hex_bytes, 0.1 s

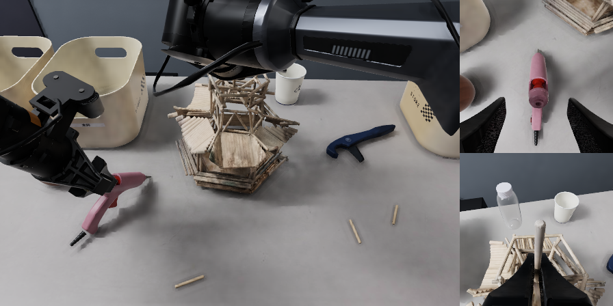R 11 245 448, 16 59 79, 98 3 -22, 5. L -203 344 301, 19 89 42, 85 7 -53, 64. Camera 463, 1 71 71, 100 -1 0

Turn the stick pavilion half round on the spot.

8008008007FF7F67FDFFF80080080080080080059E
